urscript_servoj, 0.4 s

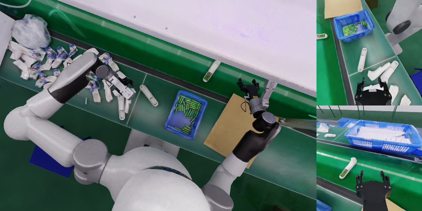R joints 14 28 8 -94 10 53 30, 569 -320 140, 78 25 -57, 28 -96 -3, 69. L joints -43 78 52 -109 -12 4 -80, 301 268 124, -11 -39 -91, -94 34 -3, 54. Camera 252 72 1005, 3 1 -100, 36 -93 0
servoj([0.2436, 0.4814, 0.1340, -1.6485, 0.1756, 0.9219, 0.5254]) # right
rq_move(0) # right
servoj([-0.7461, 1.3555, 0.9083, -1.9002, -0.2022, 0.0742, -1.3889]) # left
rq_move(55) # left

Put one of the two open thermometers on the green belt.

servoj([-1.2998, 1.4110, 1.5835, -2.0223, -0.0331, -0.3509, -1.3900]) # left
rq_move(61) # left
